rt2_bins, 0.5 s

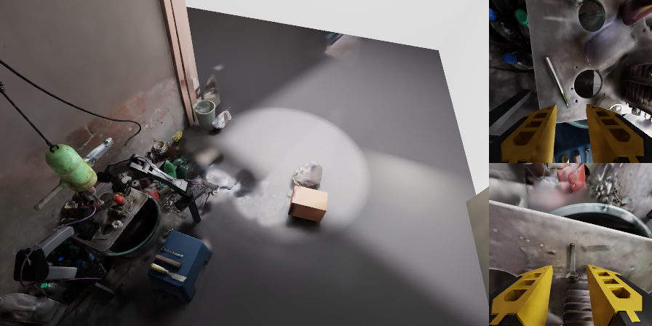R 354 -80 15, -1 2 -100, -84 -54 0, 43. L 181 184 82, 28 -7 -96, 34 -93 16, 36. Camera -842 3 1418, 43 -46 -78, -74 -68 0

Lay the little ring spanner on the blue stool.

0 128 128 128 128 128 128 255 130 132 134 132 135 54 155
